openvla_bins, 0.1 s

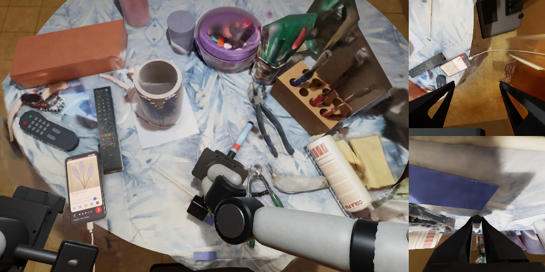R 49 67 641, 21 -10 97, -86 -49 13, 17. L -240 158 404, -5 35 94, -23 91 -35, 90. Camera 638, 5 -35 -94

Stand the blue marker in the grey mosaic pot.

126 126 125 128 128 128 30 128 128 128 128 128 128 253
